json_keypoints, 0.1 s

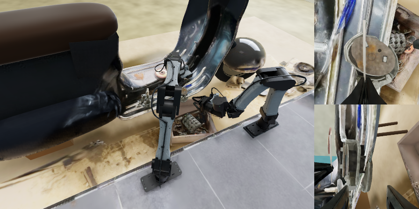R 287 -33 30, 93 29 -25, -18 -23 -96, 45. L 381 31 87, 7 -37 -93, -99 -17 -1, 3. Camera -217 462 769, 59 -28 -76, -43 -90 0
{"right": {"points": [175.9, -67.1, 59.9, 293.0, -25.2, 61.6, 281.0, -40.2, -0.8]}, "left": {"points": [372.6, 75.2, 198.6, 369.3, 29.2, 87.2, 391.9, 33.0, 87.3]}}

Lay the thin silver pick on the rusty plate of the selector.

{"right": {"points": [171.3, -71.5, 60.7, 286.9, -25.4, 61.2, 275.0, -42.1, -1.5]}, "left": {"points": [369.4, 70.9, 204.5, 365.2, 22.5, 94.4, 385.1, 25.3, 94.2]}}
